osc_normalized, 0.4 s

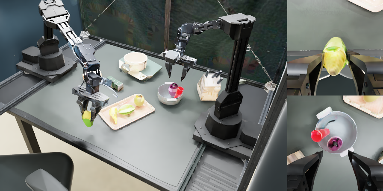R 143 -188 104, -26 1 -97, -1 100 1, 54. L -253 6 84, -27 1 -96, 0 -100 -2, 32. Camera -810 -574 803, 68 40 -62, 51 -86 0

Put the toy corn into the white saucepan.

[0.000, 0.000, 0.000, 0.000, 0.000, 0.000, -1.00, 0.001, -0.003, -0.001, 0.000, 0.000, 0.000, 1.00]
